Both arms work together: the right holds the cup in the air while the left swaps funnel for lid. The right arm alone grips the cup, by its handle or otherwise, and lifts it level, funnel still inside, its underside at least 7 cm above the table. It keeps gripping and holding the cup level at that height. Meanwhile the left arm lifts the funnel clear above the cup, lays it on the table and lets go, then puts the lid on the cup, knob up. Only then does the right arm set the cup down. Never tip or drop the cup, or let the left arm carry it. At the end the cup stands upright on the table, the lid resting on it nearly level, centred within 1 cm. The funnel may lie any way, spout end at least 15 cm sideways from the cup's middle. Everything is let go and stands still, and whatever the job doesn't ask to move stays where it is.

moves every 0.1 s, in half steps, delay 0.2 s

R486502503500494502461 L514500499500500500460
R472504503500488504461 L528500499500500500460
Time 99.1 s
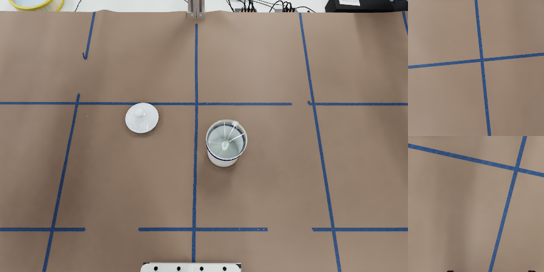C569 R682647315503599486598501522084 L290634321498600509599503488083

R434508509502472510461 L568498497500498500460
R399510515503458516490 L602496495
R355514521505438524471 L650494493498496500460
R319518524505424528487 L686494491496496498467
R293520528507414532500 L716492490496496498482
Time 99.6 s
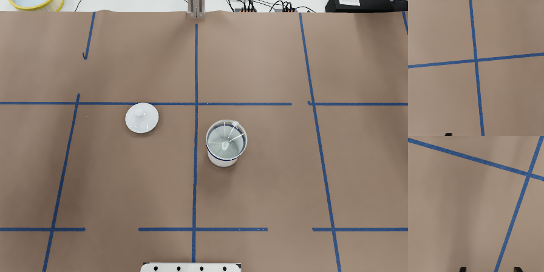C569 R673649317500599486594505533044 L299634320498600509599503488046

R279522528508408536500 L734492489496494498484
R271522527508404536500 L746490489496494498489
R267524527508402538500 L750490488496494498500
R265524527508402538500 L754490486496494498500
R265524527508402538500 L754492486
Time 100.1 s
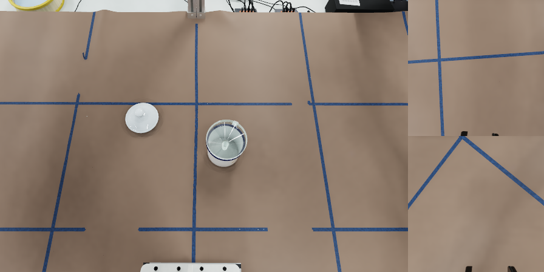C569 R642652321489599487567517572045 L332633319498600506600502491027

R265526527506402536500 L754492486496496498500
R265526525506402536500 L754492486498496498500
R265526525508400536500 L754490486496494498500
R265526525508400538500 L754490486496494498500
R265524525508400538500 L756490484496494498500
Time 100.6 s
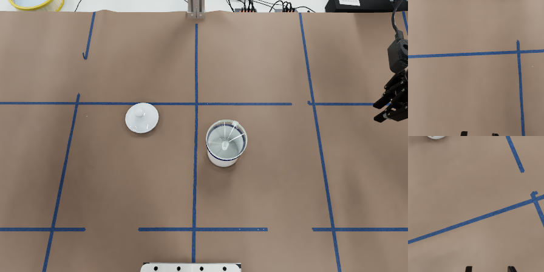C569 R607656325478596482519523595045 L370632318499600504600502493027

R265524527508402538500 L756490484496494498500
R265524527506402538500 L756490484
R265524525506402538500 L756490484498494498500
R267524525506402538500 L752490486496494500500
R269524525506402536500 L750492486496494500500
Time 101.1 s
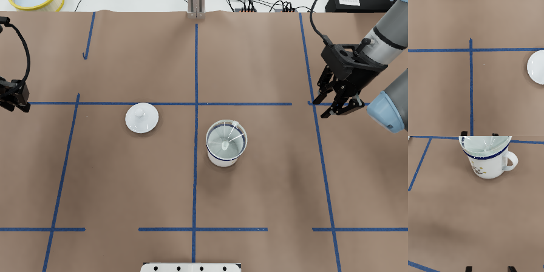C569 R572660330472592472465517592045 L408630316499600502600501496027

R285522522506410534500 L728492487
R303520521505418532500 L708492488
R343516515505434526500 L664494490498496498500
R378512512505448520500 L626494492
R420506508503466512500 L582496494
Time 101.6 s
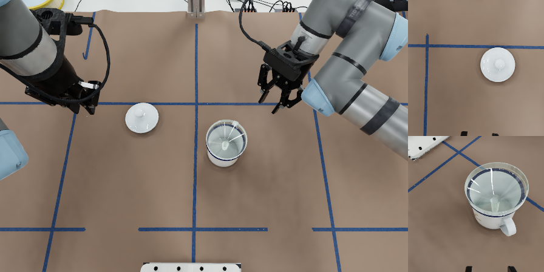C569 R540663333472588461425505566045 L442629314499600501600501499027

R452504504502480508500 L550498496
R472502501500490504500 L526498497
R486500501 L514498499
R492500500 L506500500
R496500500
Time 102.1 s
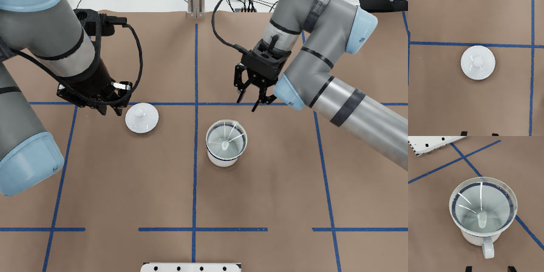C569 R531664334473587458417500555045 L453629314500600500600500500027

hold
L496500500
L496500500
L496500500
L496500500
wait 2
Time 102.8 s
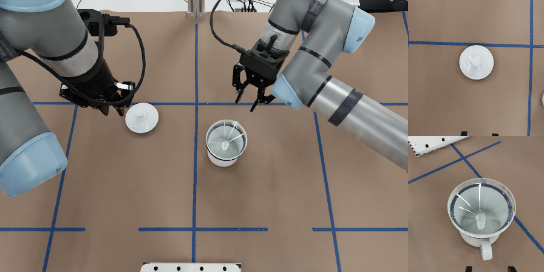C569 R530664334473586458416500555045 L453629313500600500600500500027

hold
hold
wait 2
R500500500500500500528
R500500500500500500528
R498510494498500500528
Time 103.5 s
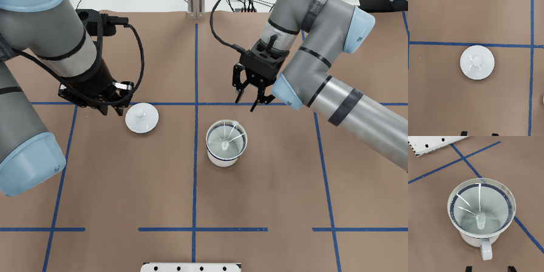C569 R530664334473586458416500555045 L453629314500600500600500500027

R497518488496500502528
R493542474492500504518
R490564462488500509500
R486582453482500511500
R481594445481500513500
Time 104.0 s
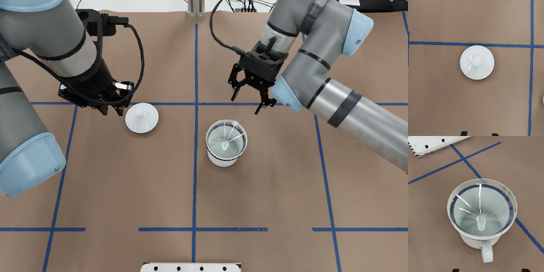C569 R530667332472585456416500555073 L453629314500600500600500500027

R477594445479500513500
R475590445479500513500
R478574455484500511500
R478556463490500506500
R483536477494500504500
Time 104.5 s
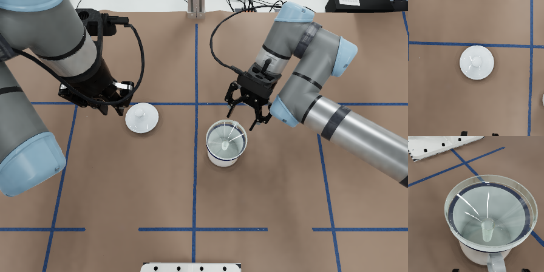C569 R527681325466579448416500555073 L453629314500600500600500500027

R489522484
R492510492
R494504496
R496502498
hold
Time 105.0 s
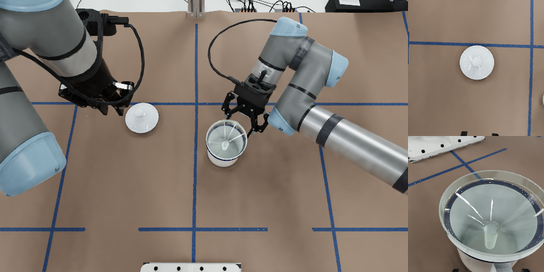C569 R525685322465577446416500555073 L453629314500600500600500500027

hold
hold
hold
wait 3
R500500500500500500460
R500500500500500500460
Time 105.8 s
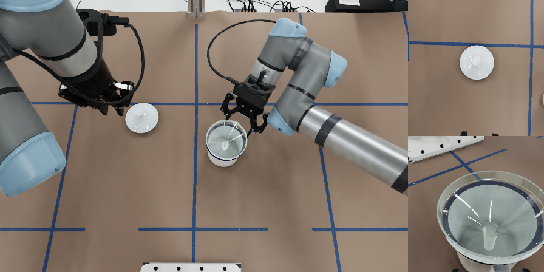C569 R525685322465577446416500555073 L453629314500600500600500500027

R500500500500500500460
hold
R500500498500500500460
R500500498500500500460
R500500498500500500467
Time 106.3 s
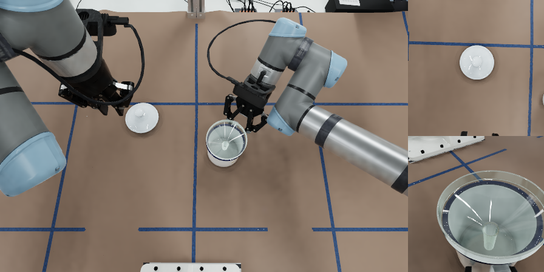C569 R525685322465577446416500555032 L453629314500600500600500500027

R500500498500500500467
R500500498500500500473
R500500500500500500485
R500500500500500500485
R502500500500500500485
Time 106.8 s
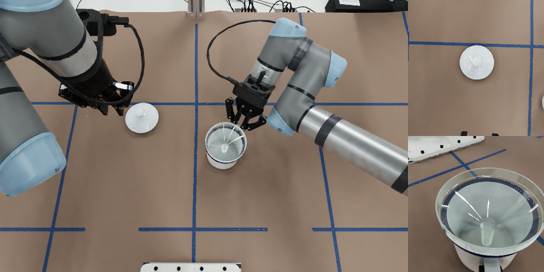C569 R524685321465576446416500555015 L453629314500600500600500500027

R502490500 L506500500
R500482500 L514502497
R502460500 L534504496
R502440502500502500490 L554504493
R506422500500512500490 L582508490
R510410498500522500490 L603510485
R516410491500536500490 L625512482
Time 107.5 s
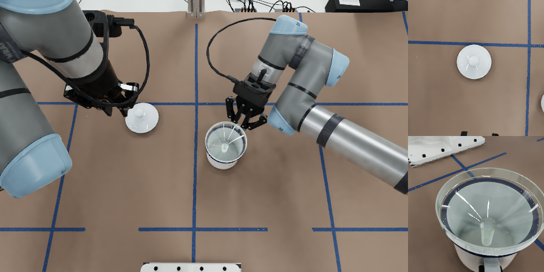C569 R524680321465576446416500555015 L457630313500600500600500500027

R519414487500546500490 L643514479
R521424481500556500490 L655518479
R523432479500564500490 L661520476
R523444477500568500490 L657524479
R523452475500568502490 L651528479
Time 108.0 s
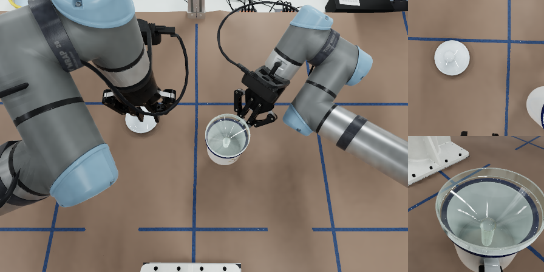C569 R527668319454577455430501572015 L477632310500600500600500500027

R521462477500562502490 L631528482
R515472475500556502490 L615528483
R511480479500544502490 L589522486
R507486486500534502490 L568518491
R506490490500522502490 L546510494
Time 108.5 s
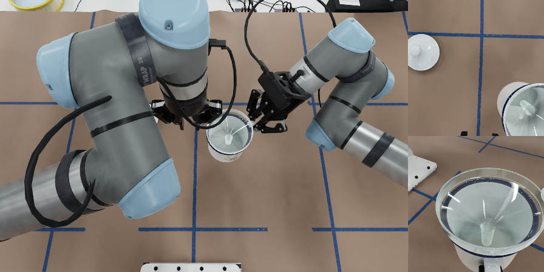C569 R530662315442577472457500590015 L497636307500600500600500500027

R502494494500514500490 L528506497
R502496498500508500490 L516502497
R500498500 L510500500
L506498500
L504498500
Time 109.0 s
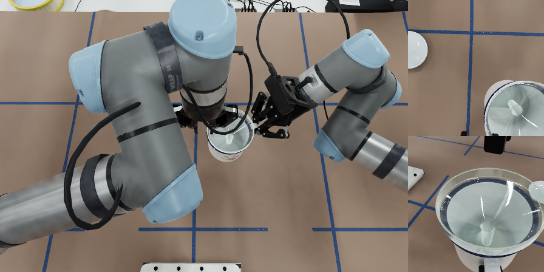C569 R531661314440577478466500594015 L502638307500600500600500500027

L504498500
hold
hold
hold
hold
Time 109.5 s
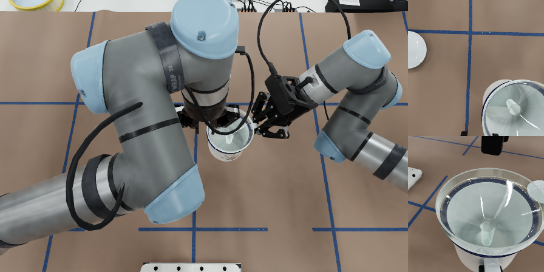C569 R531661314440577479466500594015 L502638307500600500600500500027

hold
L500512506
L503522512502500500500
L505538516
L505550518504500498500
L503552514
L500550510
L498538506
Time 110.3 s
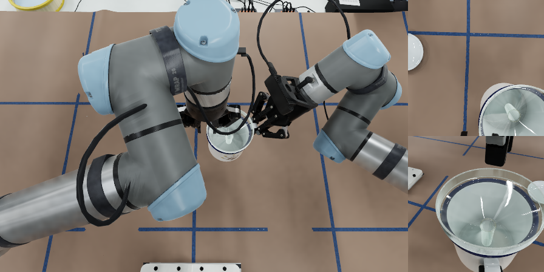C569 R531661314440577478466500594015 L503642308501600501600499500027

L498526504
L496516502
L496510500
L496506500500500500472
L496504500500500500472
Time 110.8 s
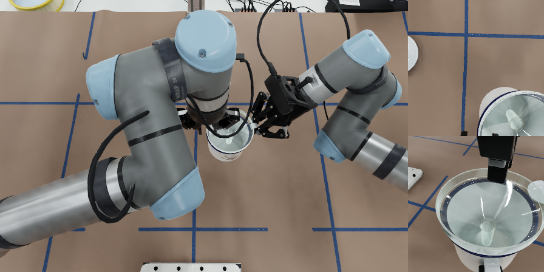C569 R531661314440577478466500594015 L504646309501600502600499500027

L496502500500500500472
hold
L500500500500500500481
L500498500500500500494
L502498500500500500494
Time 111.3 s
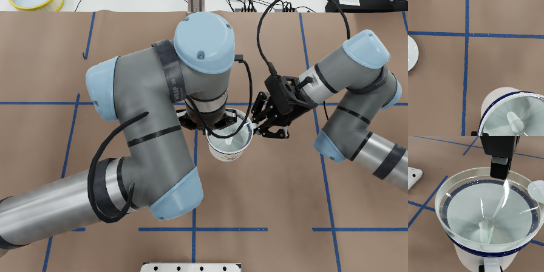C569 R531661314440577478466500594015 L503647309501600502600499500005

L502498500500500500494
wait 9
L498488500
L496474500
L494440498
L490408498
L488376497
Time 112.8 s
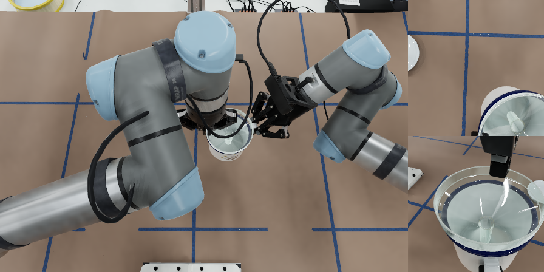C569 R531661314440577478466500594015 L503645309501600502600499500005

L486354497
L482354505504500500494
L481362513506500500494
L472398543518500501494
L463432572530500501494
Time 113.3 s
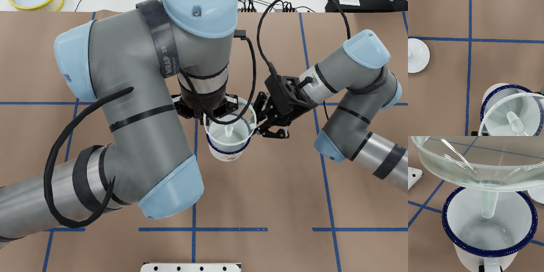C569 R531661314440577478466500594015 L501626309501600502600499500005

L449472614546500502494
L439502647560500501494
L432538669572498501494
L428562682578498502494
L432594673580498502494
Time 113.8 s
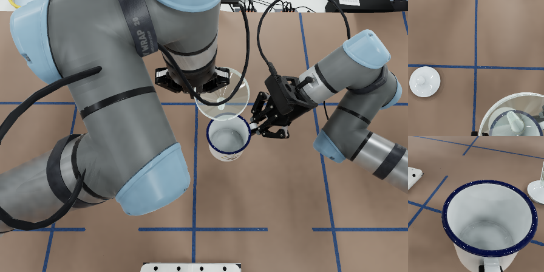C569 R531661314440577478466500594015 L495620324500597523600500500005

L437620661580498502494
L444650637576498502494
L453672612570498501494
L462690586564498501494
L469702564558498501494
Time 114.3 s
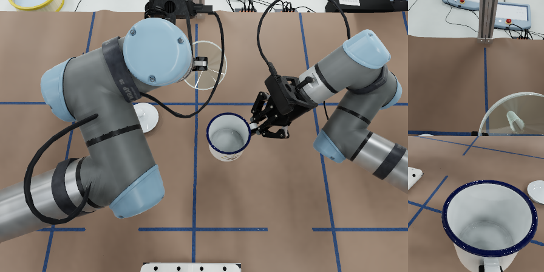C569 R531661314440577478466500594015 L486636349499580560600501500005

L472708549554500501494
L476708541550500502494
L477688531544500500494
L479668525538500500494
L485630517526498501494
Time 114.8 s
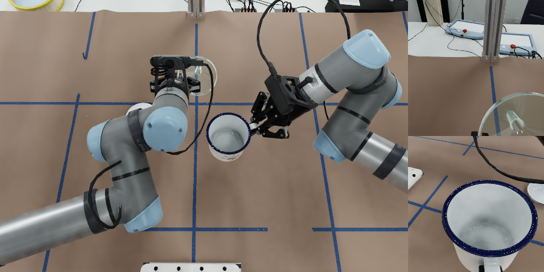C569 R531661314440577478466500594015 L483667358498559581600501501005

L490596510518500499494
L494562504510500500494
L496536502
L498520500
L500510500
